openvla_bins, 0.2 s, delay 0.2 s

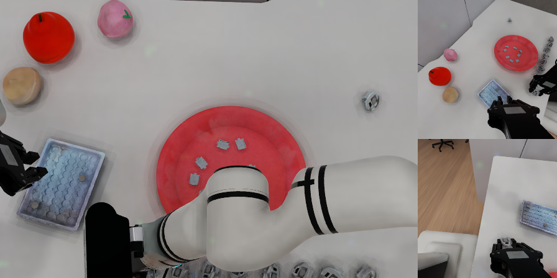R -129 181 719, -47 35 81, -13 -94 33, 31. L -235 35 668, 32 15 94, 53 79 -31, 19. Camera 780, 0 -36 -93

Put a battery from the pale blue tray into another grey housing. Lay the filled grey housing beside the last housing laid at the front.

128 130 132 128 128 128 76 124 130 132 129 124 121 81
